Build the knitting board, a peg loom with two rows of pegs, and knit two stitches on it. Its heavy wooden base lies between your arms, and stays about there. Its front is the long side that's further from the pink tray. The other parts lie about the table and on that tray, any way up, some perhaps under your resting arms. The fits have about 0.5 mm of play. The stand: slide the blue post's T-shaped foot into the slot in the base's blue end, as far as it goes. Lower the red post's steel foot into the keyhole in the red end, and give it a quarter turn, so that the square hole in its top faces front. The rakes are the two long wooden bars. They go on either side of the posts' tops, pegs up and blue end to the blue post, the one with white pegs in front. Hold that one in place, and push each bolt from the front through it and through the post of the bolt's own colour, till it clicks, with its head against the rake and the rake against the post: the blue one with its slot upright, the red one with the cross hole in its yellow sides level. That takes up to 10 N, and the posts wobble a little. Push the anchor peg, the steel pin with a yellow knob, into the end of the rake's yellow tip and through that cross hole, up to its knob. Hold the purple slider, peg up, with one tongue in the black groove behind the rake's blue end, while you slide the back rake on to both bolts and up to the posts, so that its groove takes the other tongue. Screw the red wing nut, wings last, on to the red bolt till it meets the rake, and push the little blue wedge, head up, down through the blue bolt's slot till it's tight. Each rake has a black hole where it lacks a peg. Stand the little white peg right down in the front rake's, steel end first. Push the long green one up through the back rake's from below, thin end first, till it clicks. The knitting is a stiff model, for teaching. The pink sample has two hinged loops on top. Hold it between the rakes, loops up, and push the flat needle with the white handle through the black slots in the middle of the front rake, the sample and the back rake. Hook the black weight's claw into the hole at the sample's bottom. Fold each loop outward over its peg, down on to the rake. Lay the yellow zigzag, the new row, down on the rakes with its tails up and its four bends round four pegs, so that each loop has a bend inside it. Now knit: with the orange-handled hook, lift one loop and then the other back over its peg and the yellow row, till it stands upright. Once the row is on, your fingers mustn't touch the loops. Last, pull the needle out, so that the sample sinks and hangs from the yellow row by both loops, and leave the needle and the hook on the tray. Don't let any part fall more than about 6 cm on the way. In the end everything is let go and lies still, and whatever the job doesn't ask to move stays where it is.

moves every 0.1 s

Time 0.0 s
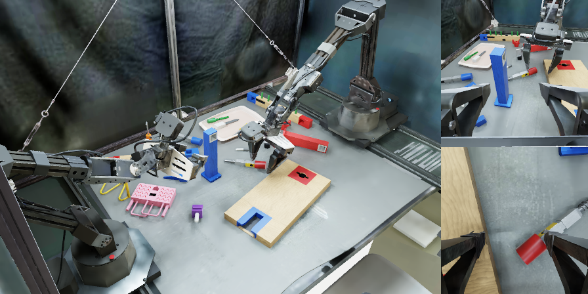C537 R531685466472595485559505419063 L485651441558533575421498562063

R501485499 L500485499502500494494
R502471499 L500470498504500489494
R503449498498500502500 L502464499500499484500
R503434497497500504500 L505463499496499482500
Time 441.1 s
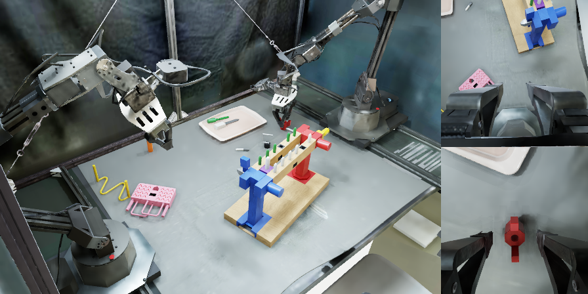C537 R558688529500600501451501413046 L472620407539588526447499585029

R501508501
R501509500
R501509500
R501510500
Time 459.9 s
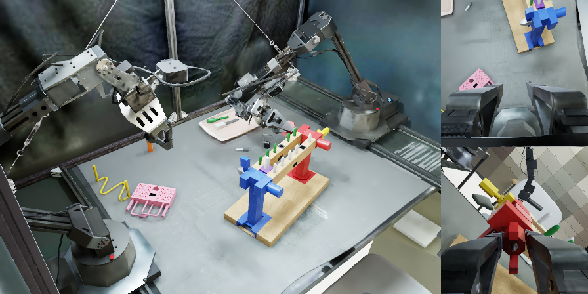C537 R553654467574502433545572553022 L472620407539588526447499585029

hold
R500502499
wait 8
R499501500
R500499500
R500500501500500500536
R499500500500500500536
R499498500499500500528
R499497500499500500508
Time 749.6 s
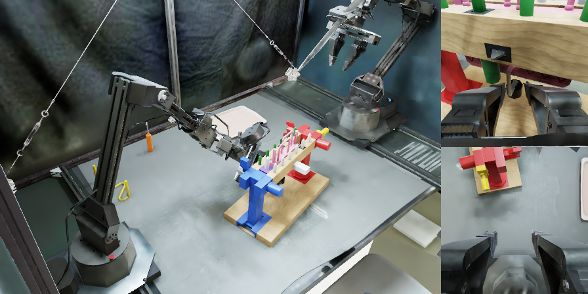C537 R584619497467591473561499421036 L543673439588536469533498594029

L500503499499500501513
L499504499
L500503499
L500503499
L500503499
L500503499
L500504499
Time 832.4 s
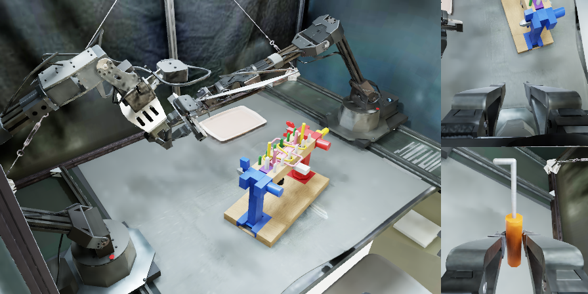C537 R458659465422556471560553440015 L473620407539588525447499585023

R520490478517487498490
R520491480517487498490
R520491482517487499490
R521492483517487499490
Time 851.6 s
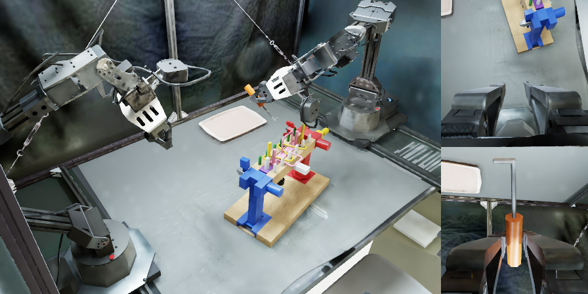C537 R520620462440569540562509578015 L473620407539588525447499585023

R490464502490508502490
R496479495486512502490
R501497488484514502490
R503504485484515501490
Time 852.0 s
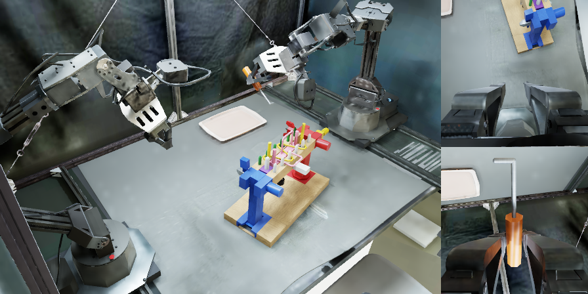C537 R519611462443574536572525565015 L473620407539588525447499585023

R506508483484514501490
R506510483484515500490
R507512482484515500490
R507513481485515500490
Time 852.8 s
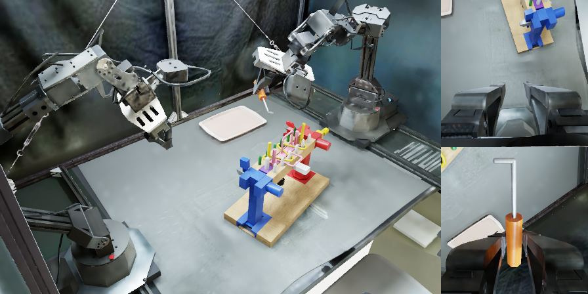C537 R524615453452584525588545517015 L473620407539588525447499585023

R512514477486515498490
R512514477486515497490
R513514478487516497490
R513514478487516497490
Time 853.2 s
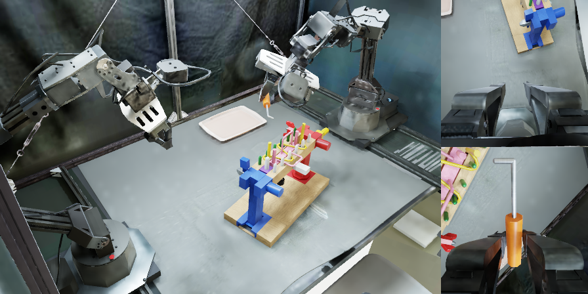C537 R528618448458589519589544490015 L473620407539588525447499585023

R514514477487516497490
R514514477487516496490
R515514477488517495490
R515513477488517495490
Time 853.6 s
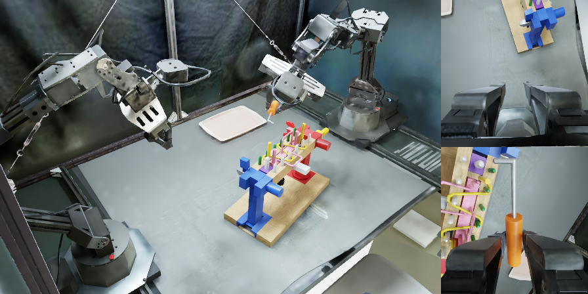C537 R532621442465593513585538464015 L473620407539588525447499585023

R515513478488517495490
R515512478489517495490
R516512477489517495490
R517513478489517494490
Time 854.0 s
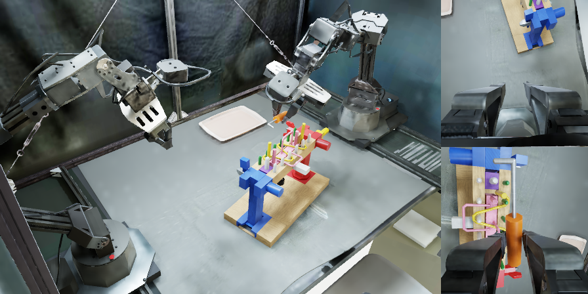C537 R536624436471596507575527440015 L473620407539588525447499585023

R517512478490517494490
R517512478490518494490
R516512478491518493490
R517512478491518493490
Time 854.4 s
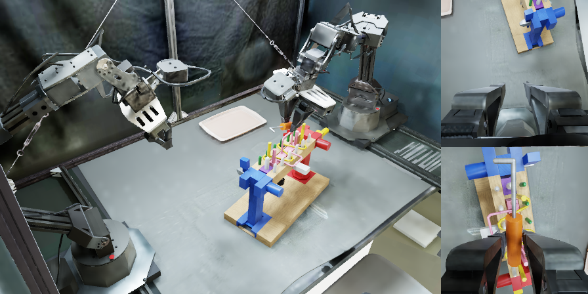C537 R541627431479598501560514421015 L473620407539588525447499585023

R518511479492518492490
R518511478492518492490
R518511479493518492490
R518511479493518492490
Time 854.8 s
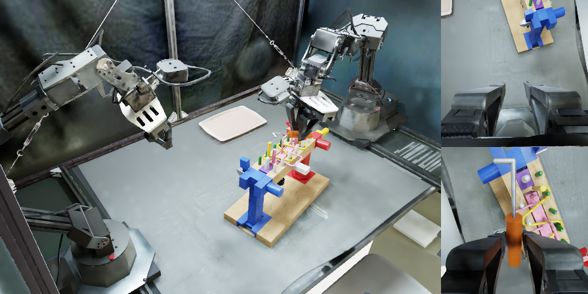C537 R546629425487599496539501408015 L473620407539588525447499585023

R518510479494518492490
R518510479494518491490
R519510479494518490490
R519510481495518490490
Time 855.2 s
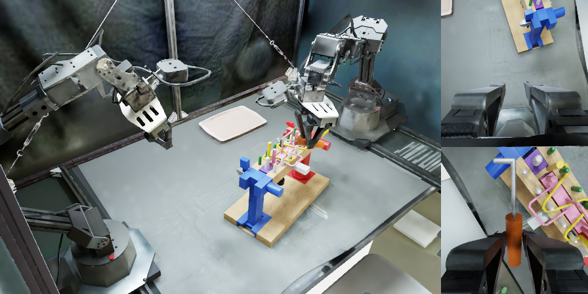C537 R551631420495599491514491401015 L473620407539588525447499585023

R519509481496518491490
R519510481496518490490
R520510481496517490490
R519510482497518489490
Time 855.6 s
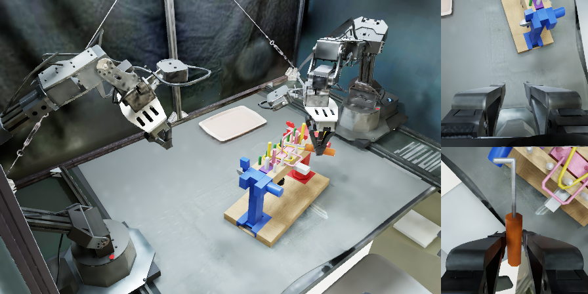C537 R556632415502599485488485402015 L473620407539588525447499585023

R519513483498518489490
R520513484499518488490
R519514484500518488490
R519514485500517488490
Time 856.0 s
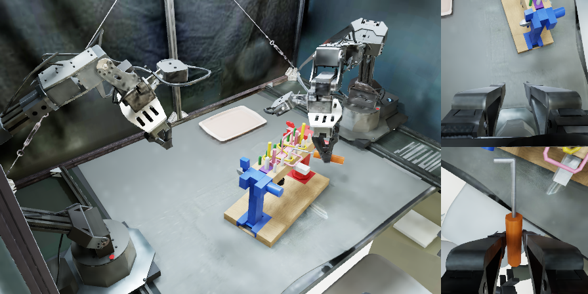C537 R561634410510598481462486408015 L473620407539588525447499585023

R519516486501517488490
R518516487501518487490
R517518489502518487490
R517519490502517487490
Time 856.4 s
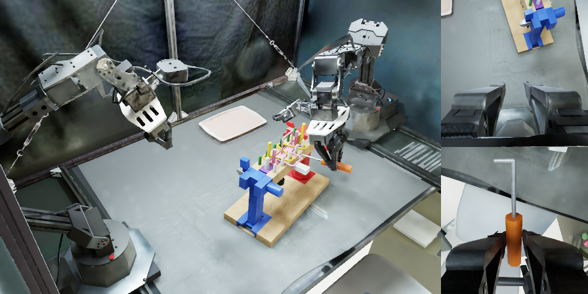C537 R565637407518596477440492420015 L473620407539588525447499585023

R512524495502515488490
R507525499502512490490
R504522502502510492490
R501512502501507495490
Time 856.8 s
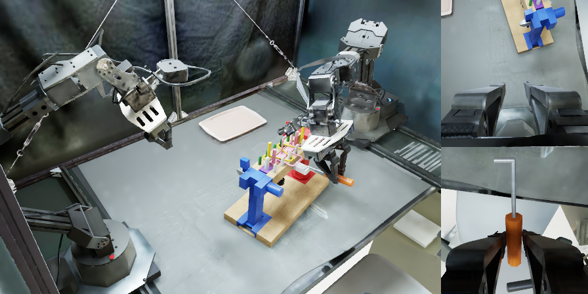C537 R567645406525594477429501429015 L473620407539588525447499585023

R500507504500504497490
R500505504
R500504504
R499503505
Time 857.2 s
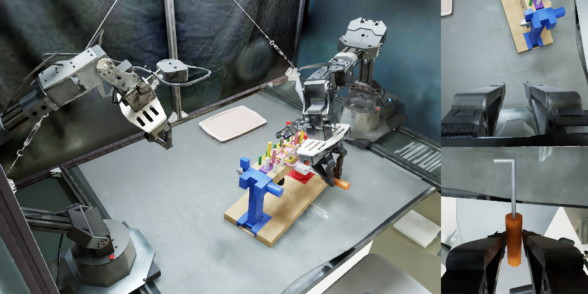C537 R566649407525594477428503431015 L473620407539588525447499585023

R499503505
R499503504
R500502504
R502499502
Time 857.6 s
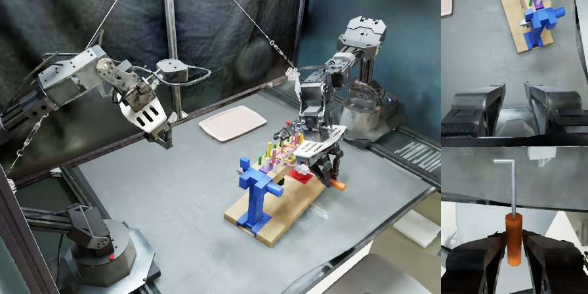C537 R565651409525594477428503431015 L473620407539588525447499585023

R502497501
R503496500
R503496500
R502497500
R502497500
R502496500
R502496500
R503497500
R502497500
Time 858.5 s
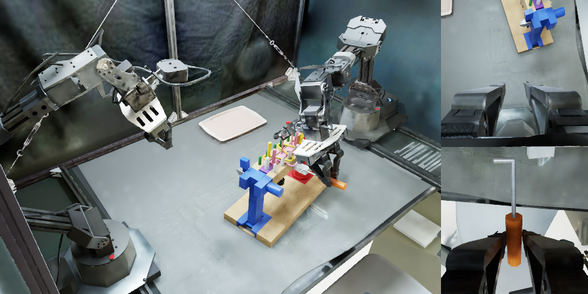C537 R565650409526594476427502431015 L473620407539588525447499585023

R502499500
R502499500
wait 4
R498500503
R495501505
R494502506
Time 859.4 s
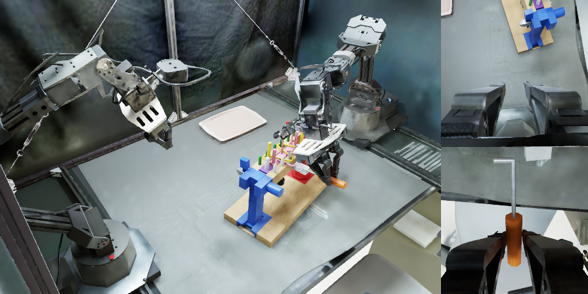C537 R565650410526594476428503431015 L473620407539588525447499585023

R493502506
R493502506
R494502506
R495501503
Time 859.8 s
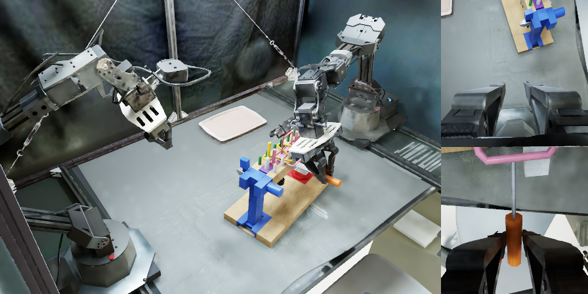C537 R563650412526594476428503431015 L473620407539588525447499585023

R498501501
hold
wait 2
R497501503
R492503507
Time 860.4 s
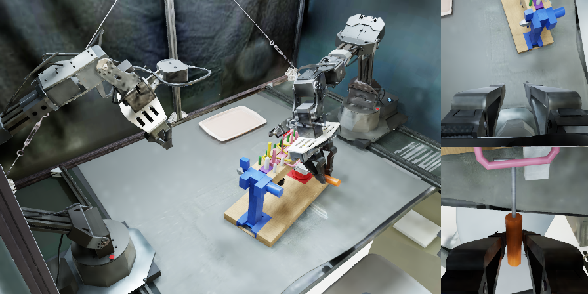C537 R563651413526594476428503431015 L473620407539588525447499585023

R492499507499501499490
R493496506498501498490
R496490504496501496490
R498486502493500493490
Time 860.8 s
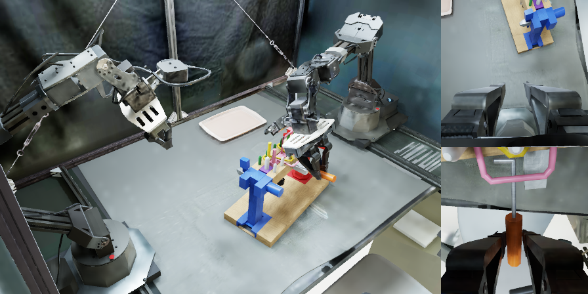C537 R561649414529592473428502431015 L473620407539588525447499585023

R498484502492500491490
R497484502491500491490
R497483502491500491490
R496482502490501491490
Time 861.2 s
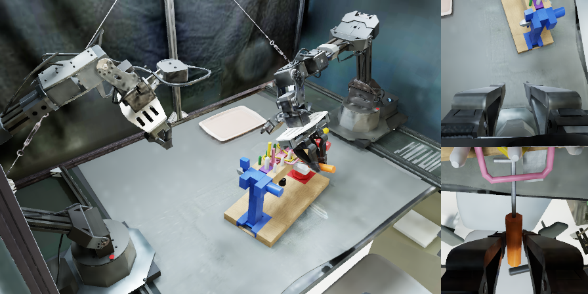C537 R560644415539585464428503431015 L473620407539588525447499585023

R497483502490501491490
R496483503491501491490
R496485504492500492490
R496486503493500493490
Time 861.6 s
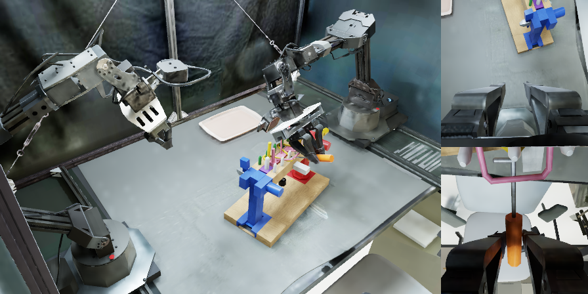C537 R559638417546576455428503431015 L473620407539588525447499585023

R495488504493500493490
R495488504493500493490
R494490503496500496490
R494494503
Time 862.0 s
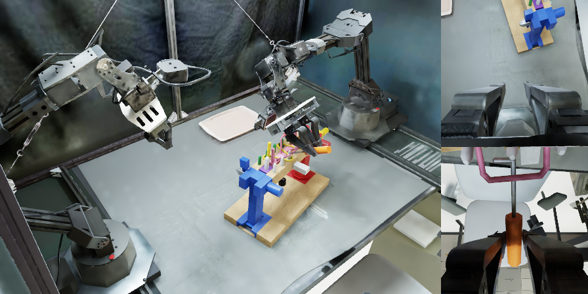C537 R557634418551571450428503431015 L473620407539588525447499585023

R493495503
R491496504
R490498504
R491499504
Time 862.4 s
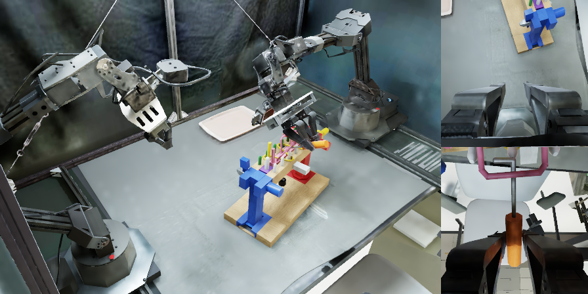C537 R556632420551570450428502430015 L473620407539588525447499585023

R492501503
R491501502
R491502503
R490504503
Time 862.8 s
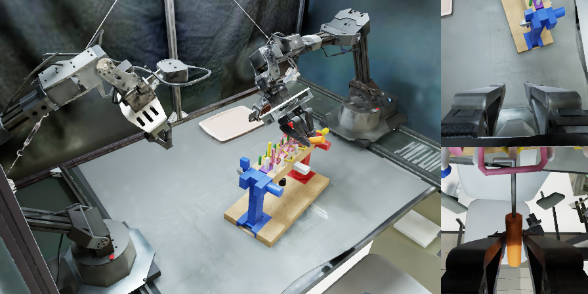C537 R554631422550571450428502430015 L473620407539588525447499585023

R491505503
R491505503
R491505503
R491505502
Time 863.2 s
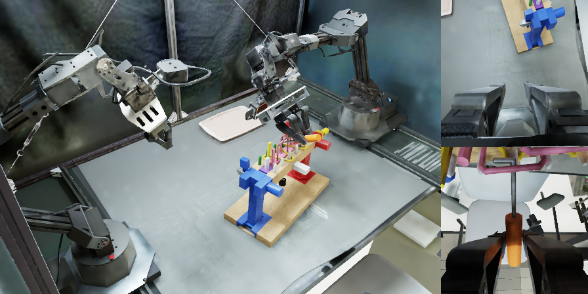C537 R552630423551571450428503431015 L473620407539588525447499585023

R493505501
R494505500
R494504500
R494504500
R494504500
R494506500
R495505499
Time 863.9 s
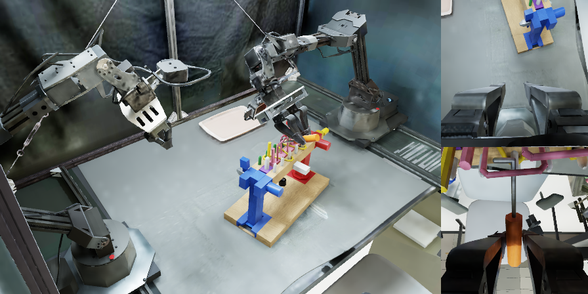C537 R551631424551570450428503430015 L473620407539588525447499585023

R496504499
R497503499
R496503499
R498503499
R497504499
R497504499
R497503499
R497503499
R498503499
R498504499
R497503499
R498504499
R498503499
R497503499
R499505497
R502507495
R504509493
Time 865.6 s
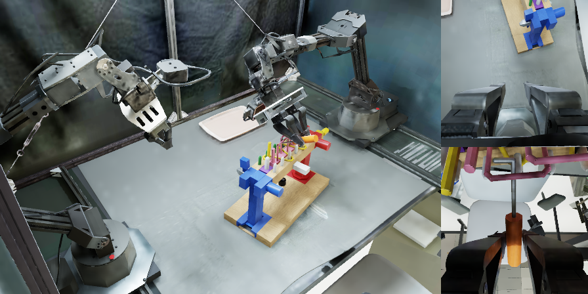C537 R551631423550570450428502431015 L473620407539588525447499585023

R507511492
R511505491
R514499489
R516494488
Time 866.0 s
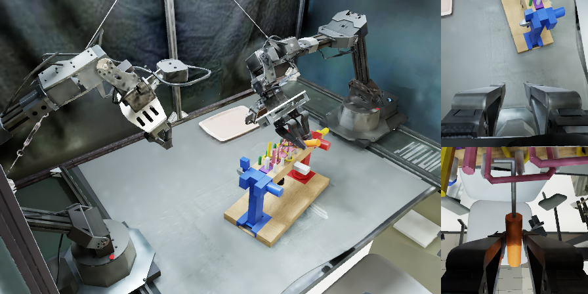C537 R552633421550570450427503431015 L473620407539588525447499585023

R517491488
R516487488
R515484487
R511486491
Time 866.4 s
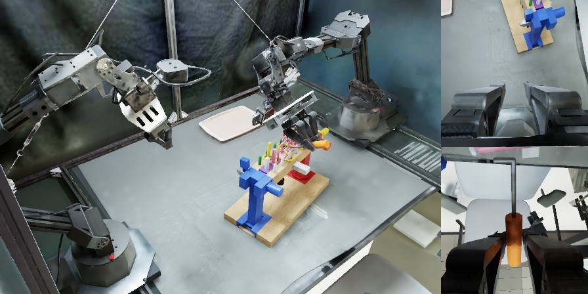C537 R556631418551570451428505431015 L473620407539588525447499585023

R507490494
R504493496
R504493497
R504494497
R504493497
R504493497
R504494497
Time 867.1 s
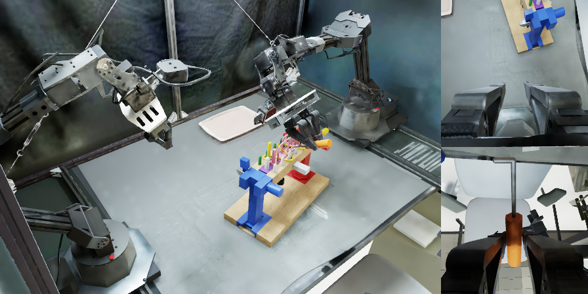C537 R557630417551570450428504431015 L473620407539588525447499585023

R504495498
R502498498
R501498499
R502499499
hold
R502499499
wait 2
R506489495
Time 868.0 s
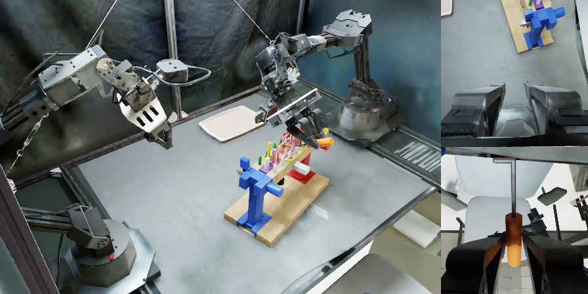C537 R558628417551570450428503431015 L473620407539588525447499585023

R511480490
R500476500502505501490
R487479512504509501490
R472491522505512502490
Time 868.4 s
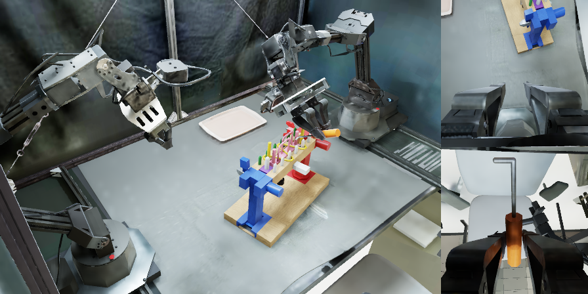C537 R558621417548572449424505435015 L473620407539588525447499585023

R463503527505514502490
R461510528505514502490
R472511521504510501490
R475513521505510501490
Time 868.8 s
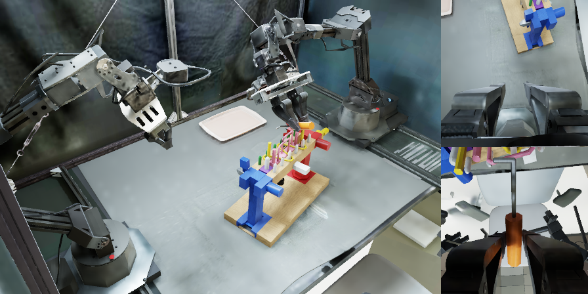C537 R547622425538575446415505447015 L473620407539588525447499585023

R473515524505510501490
R469518527506512500490
R474515523505510500490
R476516524505509500490
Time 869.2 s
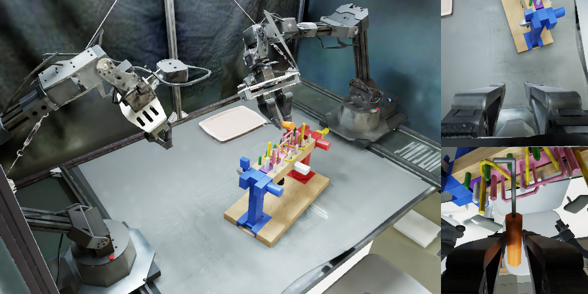C537 R539627432532578446410507457015 L473620407539588525447499585023

R475517527505510500490
R472519531505511500490
R477516525504509500490
R479516527505509500490
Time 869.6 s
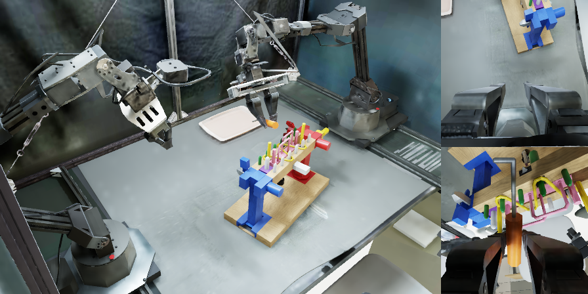C537 R531631440525581447406508467015 L473620407539588525447499585023

R479518529505509500490
R477520533506510500490
R480516528505509500490
R481517529505509500490
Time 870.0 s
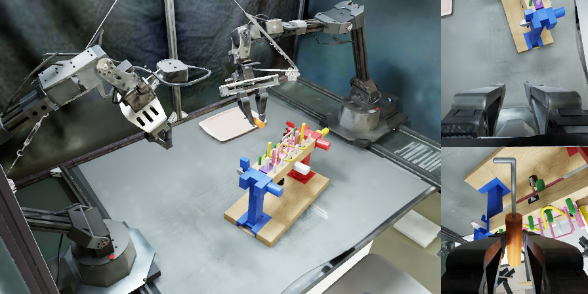C537 R525636449520583448403508477015 L473620407539588525447499585023

R482518532505509500490
R480521536506510500490
R484517530505508499490
R485518531505508499490
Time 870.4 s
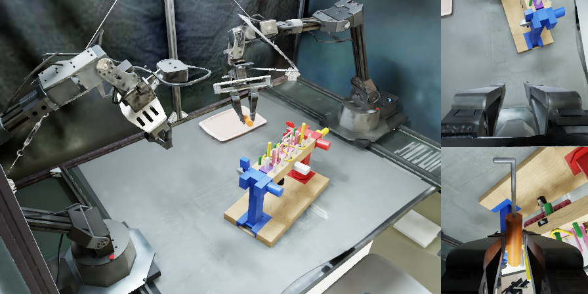C537 R519641458514586451401509487015 L473620407539588525447499585023

R486520533505508499490
R485522537506509499490
R488517531504508499490
R489518533505508499490
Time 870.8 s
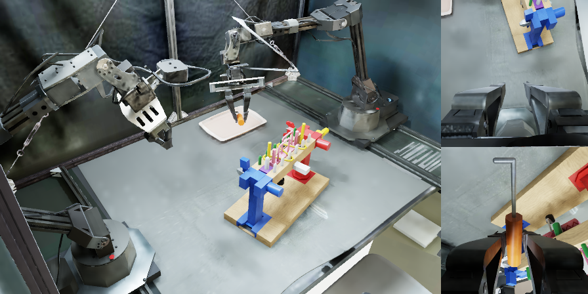C537 R515646468510588454401509496015 L473620407539588525447499585023

R491520534505507499490
R489522540506509499490
R491518533505507499490
R493517533505507500490
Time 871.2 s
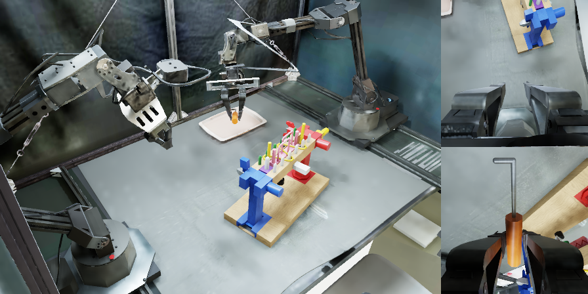C537 R512651478506590458401509505015 L473620407539588525447499585023

R495520535505507499490
R495523541506508499490
R495518534505506499490
R497519534505506499490
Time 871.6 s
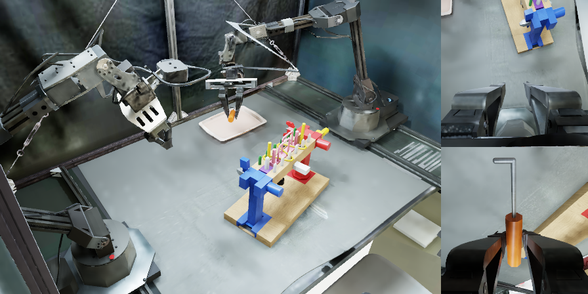C537 R510656489503592462401509514015 L473620407539588525447499585023

R499521535505506498490
R500525541506507498490
R499520535505506498490
R501520534505506498490
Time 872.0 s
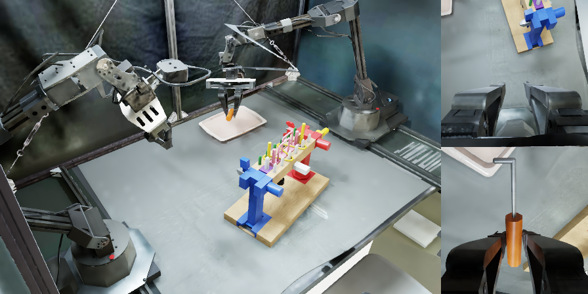C537 R509662499501594466403509522015 L473620407539588525447499585023

R504522535505505498490
R505526540505506498490
R504520534504506498490
R505521534505506498490
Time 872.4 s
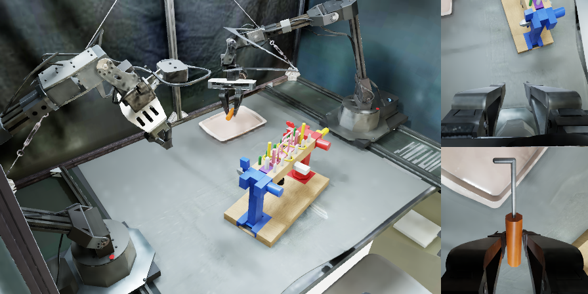C537 R510668510500595470404508528015 L473620407539588525447499585023

R508524535505505497490
R510527538506505497490
R508521531504505497490
R509522526503503497490
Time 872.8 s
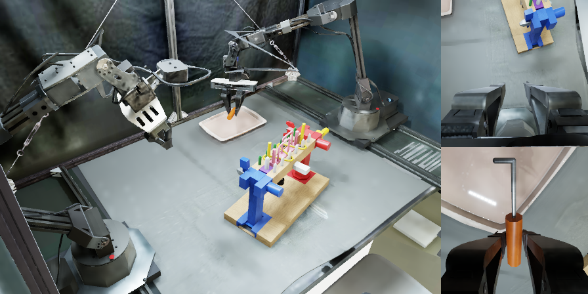C537 R511673519499597475406508534015 L473620407539588525447499585023

R509522524503503497490
R510524524504503497490
R510523522503503497490
R508519516502502497490
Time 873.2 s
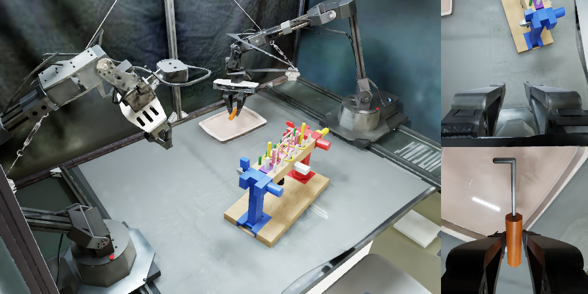C537 R513677525498597477408506537015 L473620407539588525447499585023

R508519512502501496490
R508520510501501496490
R509522510501500496490
R509521511501501496490
